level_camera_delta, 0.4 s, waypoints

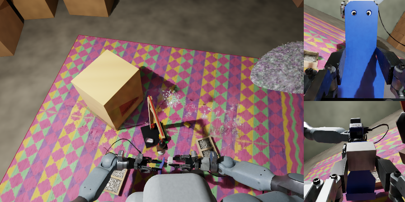R 78 1118 223, -100 5 7, 9 41 91, 38. L 21 1160 209, 100 -1 -8, -8 -42 -90, 42. Camera 1476, -2 88 48, 100 2 0

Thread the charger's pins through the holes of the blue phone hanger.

R489498502500500500462 L500500500500500500458
